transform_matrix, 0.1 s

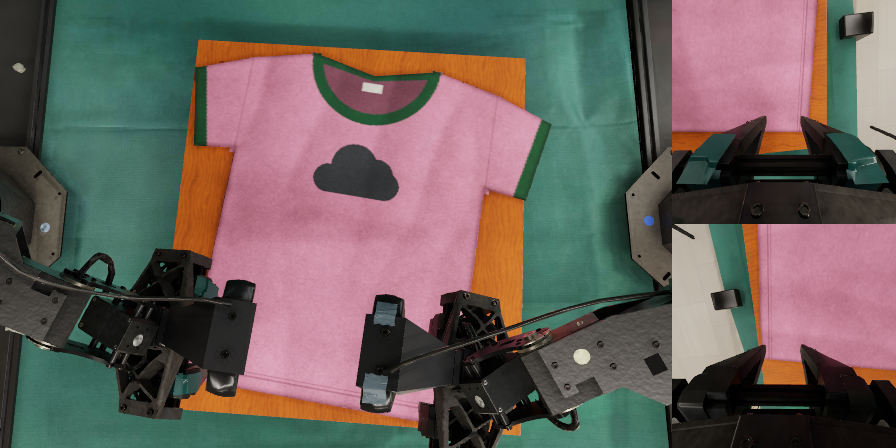R -183 -86 155, -10 31 -95, 98 -15 -15, 43. L -147 139 149, -12 -33 -94, -99 13 9, 42. Camera -142 -4 782, 19 2 -98, 1 -100 -2
right matrix: 0.192 0.977 -0.098 -0.183 0.939 -0.153 0.307 -0.086 0.285 -0.151 -0.947 0.155; gripper: 0.043
left matrix: -0.095 -0.988 -0.125 -0.147 -0.935 0.131 -0.330 0.139 0.342 0.085 -0.936 0.149; gripper: 0.042

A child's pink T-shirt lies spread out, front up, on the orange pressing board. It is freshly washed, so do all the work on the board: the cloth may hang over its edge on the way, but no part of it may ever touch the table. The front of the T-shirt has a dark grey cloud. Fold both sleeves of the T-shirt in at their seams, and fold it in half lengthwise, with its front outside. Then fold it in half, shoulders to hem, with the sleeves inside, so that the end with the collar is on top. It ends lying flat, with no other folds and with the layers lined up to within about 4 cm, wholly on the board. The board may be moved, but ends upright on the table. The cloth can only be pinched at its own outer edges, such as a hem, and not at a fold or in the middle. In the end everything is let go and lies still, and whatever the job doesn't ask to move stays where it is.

right matrix: 0.240 0.971 0.006 -0.224 0.963 -0.239 0.124 -0.095 0.121 -0.024 -0.992 0.135; gripper: 0.037
left matrix: -0.155 -0.987 -0.030 -0.179 -0.978 0.158 -0.134 0.151 0.137 0.009 -0.991 0.135; gripper: 0.037
